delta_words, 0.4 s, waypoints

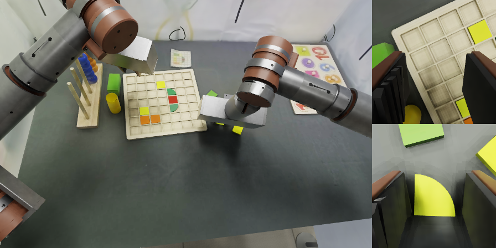R 150 543 306, 6 93 37, 99 0 -15, 31. L -97 454 392, 9 93 36, 97 0 -26, 32. Camera 564, 8 88 46, 100 -9 0

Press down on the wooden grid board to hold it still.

R left 22 up 33 near 11 tipaway 7 ccw 4 close 1 L tipaway 0 close 1
